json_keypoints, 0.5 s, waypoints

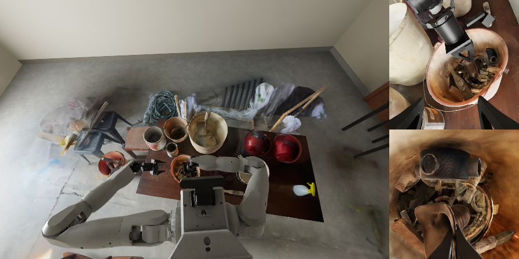R 346 75 148, -12 24 -96, -11 96 25, 3. L 359 245 316, 8 -85 -52, -90 16 -40, 60. Camera 48 35 1450, 47 -3 -88, -7 -100 0
{"right": {"points": [360.2, 46.6, 263.6, 346.8, 64.5, 145.2, 344.4, 86.3, 150.9]}, "left": {"points": [348.7, 346.4, 378.4, 322.8, 251.0, 299.5, 394.6, 238.1, 331.8]}}

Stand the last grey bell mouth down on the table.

{"right": {"points": [351.2, 45.7, 353.4, 346.2, 103.8, 248.0, 344.4, 120.3, 259.1]}, "left": {"points": [348.8, 346.2, 378.4, 322.7, 250.8, 299.5, 395.0, 237.9, 332.0]}}
